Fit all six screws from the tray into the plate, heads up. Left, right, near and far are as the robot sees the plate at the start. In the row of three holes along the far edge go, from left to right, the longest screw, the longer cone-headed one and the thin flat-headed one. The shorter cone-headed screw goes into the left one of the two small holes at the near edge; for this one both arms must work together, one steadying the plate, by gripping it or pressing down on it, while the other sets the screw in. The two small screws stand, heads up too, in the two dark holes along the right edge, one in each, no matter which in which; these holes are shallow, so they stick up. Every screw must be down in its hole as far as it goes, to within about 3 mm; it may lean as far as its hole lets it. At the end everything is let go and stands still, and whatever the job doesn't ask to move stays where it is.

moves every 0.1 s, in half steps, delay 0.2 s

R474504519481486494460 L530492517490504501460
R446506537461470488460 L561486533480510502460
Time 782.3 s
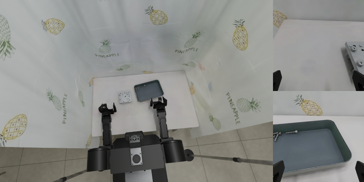C567 R540794362491536593599499510099e563791243 L429796348492538592599497510099e430791227

R435484560463464486460 L585462553484514500460
R443488560461464484460 L588460558484512500461
R438506552457466485468 L585468551482512500477
R440510554457468485484 L585470549482514498493e517494590
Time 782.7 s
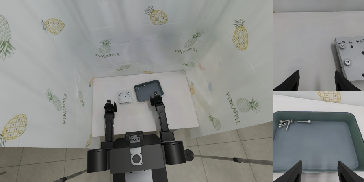C567 R530795368478561577596497529041e565789260 L439795353496552585600500504041e432792238

R436516556455484487500 L581476549480514500500e512488594
R435520560455504485500 L581476549480514502500
R414530555453518487500 L553484534490508501500
R402534554453526487500 L528492517
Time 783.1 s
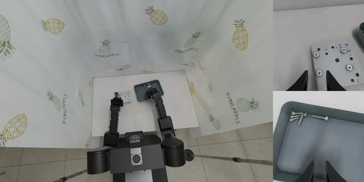C567 R520796378477584550590499543016e561782286 L454790362503565576600500495025e435791254

R408536555451530487500 L502506500e479496508
R414536555451530485500e405388623 L498508498e471496507
R449542529469516489500e451420579 L498506498
R485548505485502492500 L496502502
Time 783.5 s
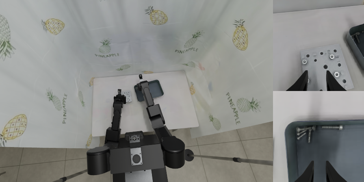C567 R503800390493597525598502522016e542771307 L460788365505567574600499494025e437789261

R508582485490500497500
R508602485492500499500
R499578486492500499500 Le477494510
R490548485490500499500 Le475494509
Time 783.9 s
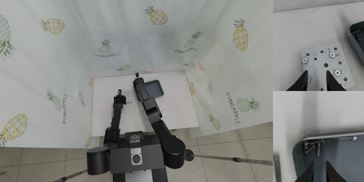C567 R498808395497598519598499518016e536762316 L460789365505567574600501493025e435789261

R483516494
R482502496
R492494503
R496496502
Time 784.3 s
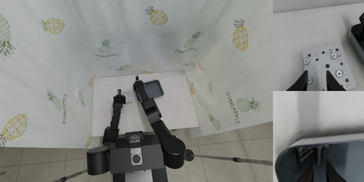C567 R498817392499599515598498518016e534761316 L459789365505567574600501493025e432788262

R496498500 L504500498
R496498500
hold
hold
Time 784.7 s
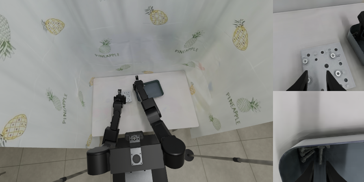C567 R497817393499599515598499518016e534761316 L460789365505567574600500493025e432788262

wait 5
R502504500500504500500
R504510498500508500500
R502514496
R499518494
R499520492
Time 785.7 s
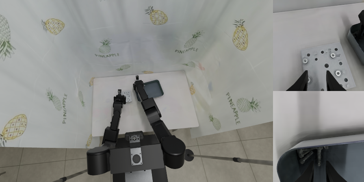C567 R498817393499599516599499515016e534761316 L460789365505567574600500493025e432788262

R499518492
R499516492
R499516488e510500501
R499512490e510500501
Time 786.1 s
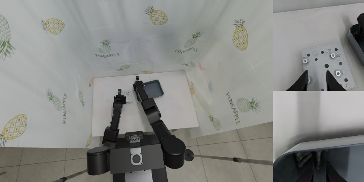C567 R498819393499599516599499515016e534761316 L460789365505567574600500493025e432788262

R510508497501498494500
R516508500
R514506499
R514506499
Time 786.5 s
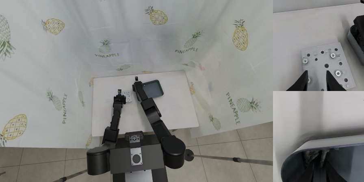C567 R495820392496599515599502515016e534761316 L460789365505567574600500493025e432788262

R514508499
R512506499
R506504499
hold
hold
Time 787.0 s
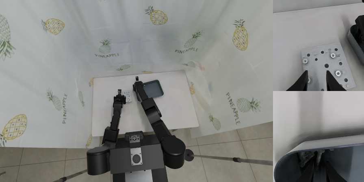C567 R497820392497599515599501514016e535761316 L460789365505567574600500493025e432788262

hold
R500502498500500498494
R500502498500500498494
R498502498500500500492
R498502498500500500494
R498502498500500500495
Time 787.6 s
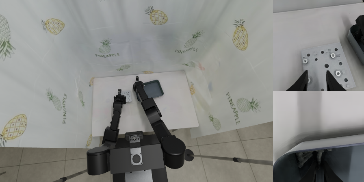C567 R497820392498599516599500514008e535761316 L460789365505567574600500493025e432788262

hold
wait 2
R499502494500500502504
R499502492
R501496486
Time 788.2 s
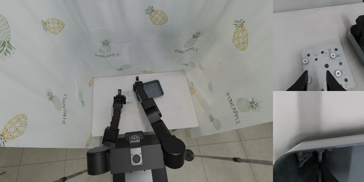C567 R497820392498599516599500514004e535761316 L460789365505567574600500493025e432788262

R503488486
R508480485
R507470487
R507430491506498499500e537508494
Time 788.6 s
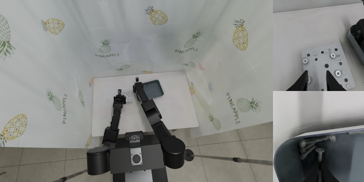C567 R497820388497599513599501514004e536764313 L460789365505567574600500493025e432788262

R507394491506498499500e542500504
R505414509512496499500
R496456516512496503500
R497486508
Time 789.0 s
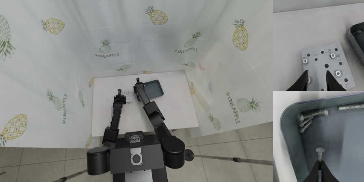C567 R499810383499599511599500513004e541767311 L460789365505567574600500493025e432788262

R497490506
R497492506
R497492506
R498494504
R500496502
hold
R500496502
hold
R500498502
hold
R500496502
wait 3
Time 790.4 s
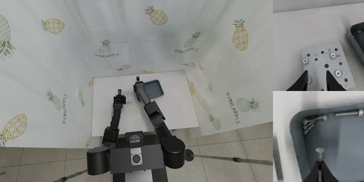C567 R499806384498599514599500514004e542766312 L460789365505567574600500493025e432788262

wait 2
R497474494508492505500 L515494506496514496500
R491446487515484512500 L529486513495528491500
R489454487526472521500 L522476520497532494500
R490484483529462527500e566530463 L520484520495532493500
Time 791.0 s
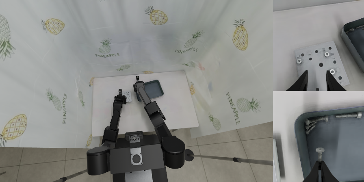C567 R498802385495598518598502518004e544767311 L463788365514568572599496485025e431788264

R500502478528462525500e577528460 L520490518495530493500
R512500483532464519500 L522492518493530493500
R494494481529462527500 L522490520493532493500
R492496479527462527500 L520488522495530493500
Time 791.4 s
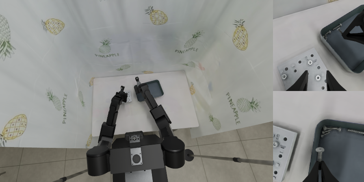C567 R496797383470589534588512546004e556771305 L471783368537568564591489460025e425783272

R504498484528464523500 L518492522492530495500
R509500487528464525500 L524496519491532493500e474462552
R507502487528464525500 L524494521493532493500
R507512487524466523500 L522496520492532497500
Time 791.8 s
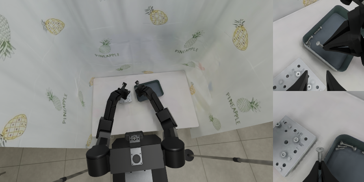C567 R491794379445574538568514572004e566773300 L477779371554566552579483441025e421779280

R509518487522466522500 L524506519490526495500
R507518489522464520500 L526516517492524495500
R507516495524466519500 L531540507492516497500e501480526
R506508499526466521500 L532556503492508499500e506490515
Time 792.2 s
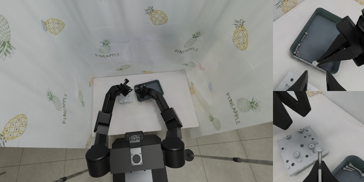C567 R489790375417546531537506593004e575770300 L483775374569564534559477423025e418770291

R510516503511482509500 L521542496494504501500
R513522509 L508522499
R506514503 L508506499
R504510500 L508506497
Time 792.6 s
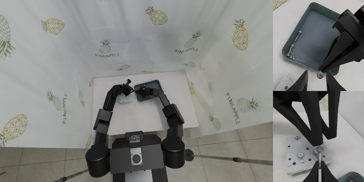C567 R489790374407532519518494598004e577764305 L487782375571565528555474421025e418767294

R504510500 L508506497
R504510500 L508506497
R502506500 L508504497
L508504497
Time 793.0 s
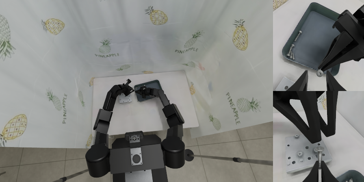C567 R490790374407533519519494598004e577764305 L487782375571565528555474421025e418767294

L504502498
hold
hold
hold
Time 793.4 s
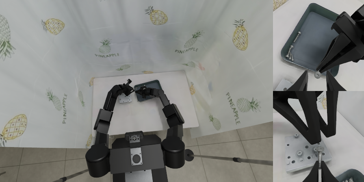C567 R490791374408533520519495598004e577764305 L488781375571565528555474420025e419767294

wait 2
L502508498
L502514496
L505518494
L507522493
L509522493
L511520493
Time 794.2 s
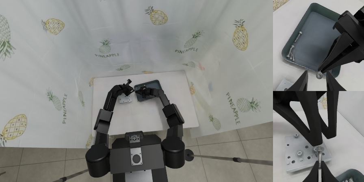C567 R490791374408533520519495598004e577764305 L488783376571565529556475421025e419768294

L509518493
L507514493
L503510492
L503506494
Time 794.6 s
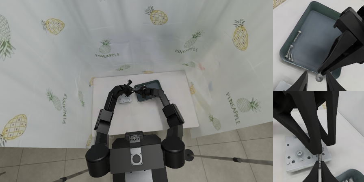C567 R490791374408533520519495598004e577764305 L489785376571564529556474421025e420768294

L503506494
L502504496
L502504498
hold
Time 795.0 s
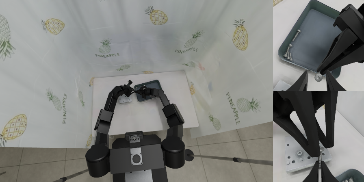C567 R490791374408533520519495598004e577764305 L489786375571565528555474421025e420768294

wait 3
L502500498
L502498498
L500498498
hold
L500496498502500498495
L500496498502500498495
L498500500500500500490
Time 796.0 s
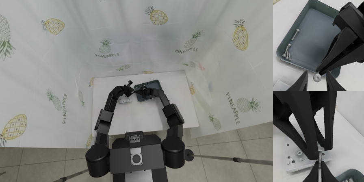C567 R490791374408533520519495598004e577764305 L489787375571565528555474421024e420769293

L498496502500500500490
L498494504502500500491
L500494504502500500494
L500494502502500500495
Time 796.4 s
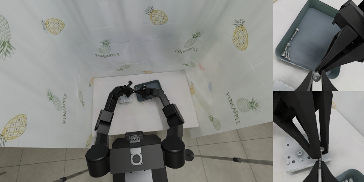C567 R490791374408533520519495598004e577764305 L489787374571565528555473421010e420769293

L498494502502500500495
L498494502500500500495
L500494502500500500505
hold
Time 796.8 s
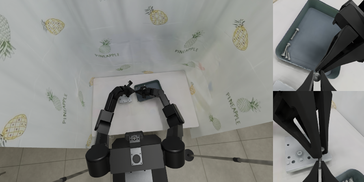C567 R490791374408533520519495598004e577764305 L489787374571565528555473421009e420769293

hold
hold
R500500500500500500521
R500500500500500500521
R500500500500500500515
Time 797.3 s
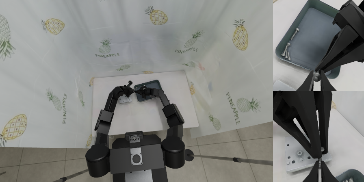C567 R490791374408533520519495598006e577764305 L489787374571565528555473421009e420769293

hold
hold
hold
hold
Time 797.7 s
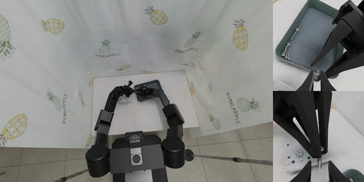C567 R490791374408533520519495598023e577764305 L489787374571565528555473421009e420769293

R516502498
R531504495
R541510494
R537516492
R525514491
R519512492
